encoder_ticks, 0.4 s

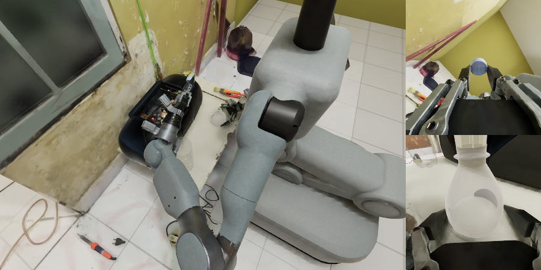R joints -98 50 13 97 14 17 -23, 272 -120 9, 59 70 -42, 77 -64 0, 101. L joints 65 -28 -5 -111 -97 24 59, 320 58 423, 10 -94 34, -60 21 77, 30. Camera 7 528 921, 26 -47 -84, -87 -48 0
937,2621,2198,3156,2207,2238,1791,101,2785,1727,1988,783,945,2319,2714,30

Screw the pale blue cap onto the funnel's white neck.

946,2628,2192,3156,2197,2225,1794,61,2785,1727,1988,783,945,2319,2714,16
